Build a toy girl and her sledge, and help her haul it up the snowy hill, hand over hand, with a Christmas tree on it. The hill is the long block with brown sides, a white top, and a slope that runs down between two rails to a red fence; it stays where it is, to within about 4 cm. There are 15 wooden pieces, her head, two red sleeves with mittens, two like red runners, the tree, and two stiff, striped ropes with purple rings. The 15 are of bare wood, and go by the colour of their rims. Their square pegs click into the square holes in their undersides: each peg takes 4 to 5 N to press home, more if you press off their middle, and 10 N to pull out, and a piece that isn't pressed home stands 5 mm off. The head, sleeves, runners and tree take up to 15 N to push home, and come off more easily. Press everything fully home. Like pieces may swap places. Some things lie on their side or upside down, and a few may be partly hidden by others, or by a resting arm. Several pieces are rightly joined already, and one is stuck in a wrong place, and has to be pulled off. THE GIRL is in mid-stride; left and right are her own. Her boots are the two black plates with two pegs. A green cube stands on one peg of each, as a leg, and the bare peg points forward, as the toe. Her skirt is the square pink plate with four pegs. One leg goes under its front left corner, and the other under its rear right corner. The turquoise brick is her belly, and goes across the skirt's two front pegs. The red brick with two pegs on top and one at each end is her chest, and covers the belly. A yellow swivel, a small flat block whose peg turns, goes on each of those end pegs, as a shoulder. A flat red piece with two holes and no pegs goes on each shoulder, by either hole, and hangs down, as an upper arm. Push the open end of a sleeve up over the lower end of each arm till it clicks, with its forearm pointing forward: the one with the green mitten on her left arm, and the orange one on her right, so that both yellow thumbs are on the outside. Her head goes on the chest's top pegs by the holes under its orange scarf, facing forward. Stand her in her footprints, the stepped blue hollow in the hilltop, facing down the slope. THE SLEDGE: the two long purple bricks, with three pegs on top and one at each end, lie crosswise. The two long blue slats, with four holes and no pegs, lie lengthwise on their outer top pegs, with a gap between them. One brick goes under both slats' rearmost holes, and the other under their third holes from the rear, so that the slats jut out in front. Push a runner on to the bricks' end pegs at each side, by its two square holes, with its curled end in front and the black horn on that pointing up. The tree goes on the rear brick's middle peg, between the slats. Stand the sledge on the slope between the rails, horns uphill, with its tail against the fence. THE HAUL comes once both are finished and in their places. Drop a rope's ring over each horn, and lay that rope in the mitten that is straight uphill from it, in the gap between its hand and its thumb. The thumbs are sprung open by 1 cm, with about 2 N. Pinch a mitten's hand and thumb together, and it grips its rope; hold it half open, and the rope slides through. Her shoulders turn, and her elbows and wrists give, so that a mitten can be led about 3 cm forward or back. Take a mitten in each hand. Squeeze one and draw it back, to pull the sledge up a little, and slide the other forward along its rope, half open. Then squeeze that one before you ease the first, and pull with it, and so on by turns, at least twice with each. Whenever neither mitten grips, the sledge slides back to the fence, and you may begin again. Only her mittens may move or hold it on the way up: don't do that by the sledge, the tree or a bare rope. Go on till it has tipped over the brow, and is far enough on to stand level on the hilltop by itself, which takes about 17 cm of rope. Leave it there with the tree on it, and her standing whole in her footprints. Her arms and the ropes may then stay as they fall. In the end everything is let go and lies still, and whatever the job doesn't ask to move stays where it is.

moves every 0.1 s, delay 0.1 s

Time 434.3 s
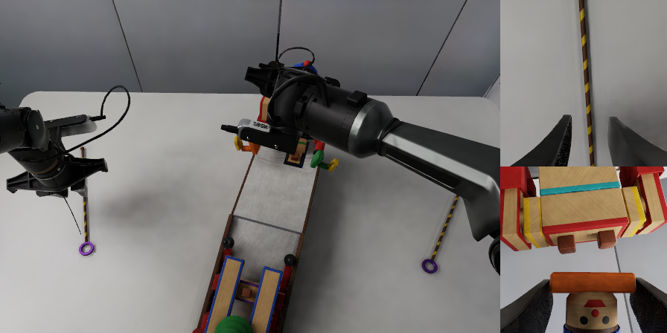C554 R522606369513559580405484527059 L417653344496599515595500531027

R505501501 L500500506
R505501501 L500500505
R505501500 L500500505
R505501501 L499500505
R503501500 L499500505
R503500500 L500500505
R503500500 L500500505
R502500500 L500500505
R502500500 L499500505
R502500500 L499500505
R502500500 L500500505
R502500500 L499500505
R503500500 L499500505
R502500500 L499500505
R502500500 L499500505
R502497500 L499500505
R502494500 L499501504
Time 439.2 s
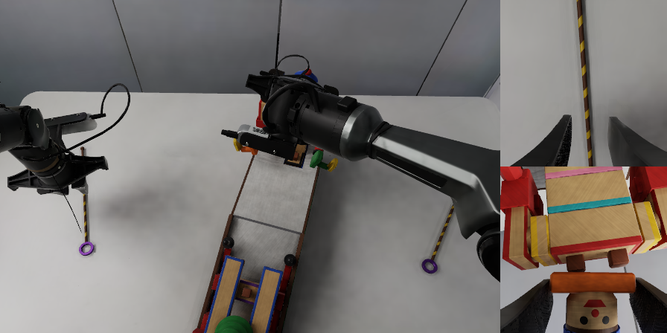C554 R523610369516560578406485531059 L417653345496599516595499531027

R493514493501499495490
R493516493501499493490
R493517493501499492490
R494517494501499493490
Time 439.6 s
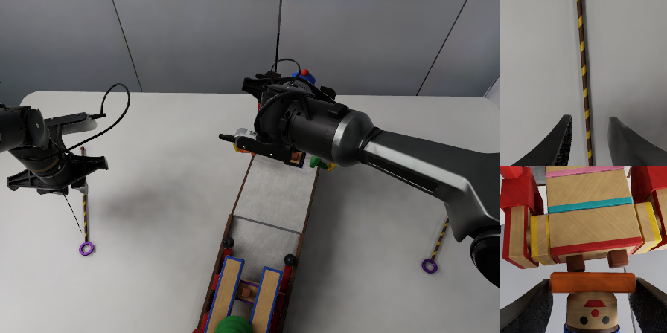C554 R522610369519557580405488530059 L417653345496599516595499531027

R494517494501499493490
R496518495501499493490
R496518495501498493490
R497515497501498497490
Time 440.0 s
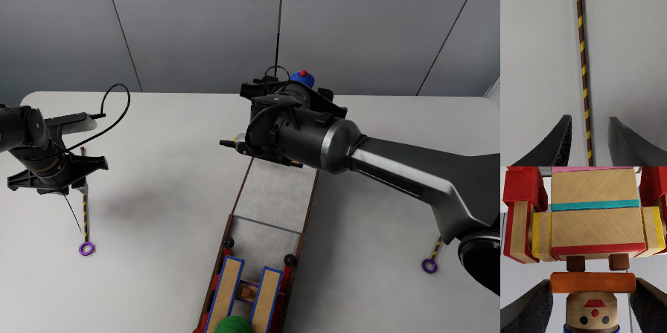C554 R523610369524552582405495530059 L417653345496599516595499531027

R498511500500497501490
R498508500498498501490
R500506501496498499490
R499507500496498499490
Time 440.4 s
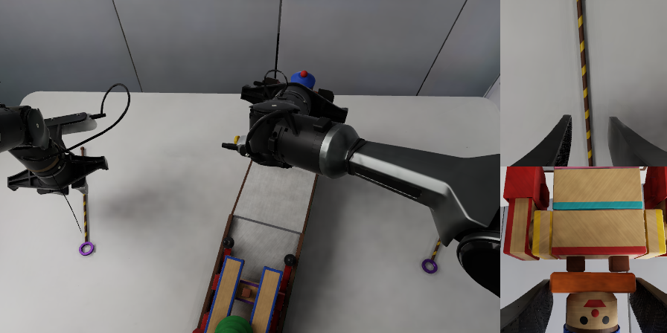C554 R523611369524550583405497530059 L417653345496599516595499531027

R498507500497498500490
R498507500
R498507500
R499507500
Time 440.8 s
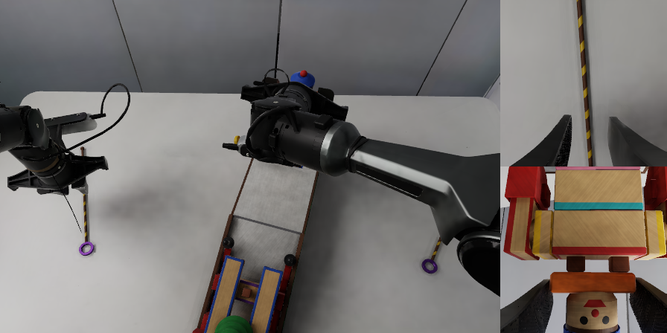C554 R523611369524551583404498529059 L417653345496599516595499531027

R499507500
R498507500
R498507500
R499507500
R499507500
R498507500
R498507500
R499507500
R499504500
R499501500
R500496500499500500490
R501491500
R500491499504500502490
R501492497509500504490
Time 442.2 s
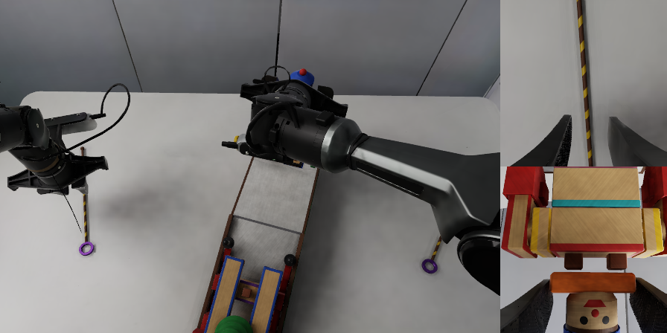C554 R523610369523552582404498528059 L417653345496599516595499531027

R502493496512500506490
R500492496513498507490
R496492497511497507490
R494493497508497505490
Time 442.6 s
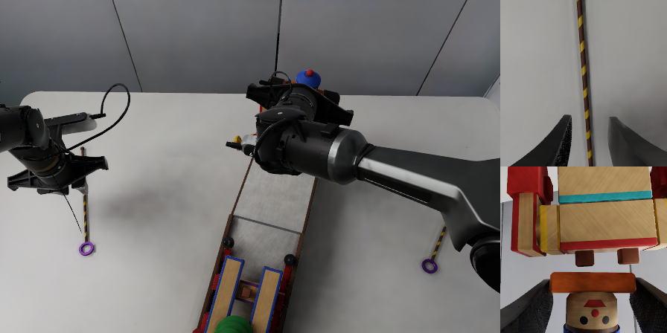C554 R525609369523544587405491530059 L417653345496599516595499531027

R495494498505497503490
R495495498503498502490
R496496498502498502490
R496496498
